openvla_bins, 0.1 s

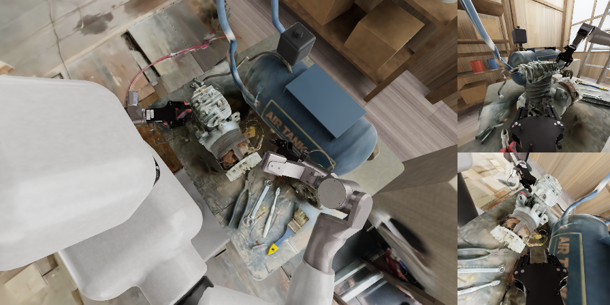R 128 -13 731, -48 -40 78, 38 -90 -22, 36. L -135 -132 800, 100 -8 4, 9 97 -22, 37. Camera 896, 0 -27 -96

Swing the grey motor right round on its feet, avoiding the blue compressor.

115 111 134 123 136 102 129 131 142 127 126 132 129 131
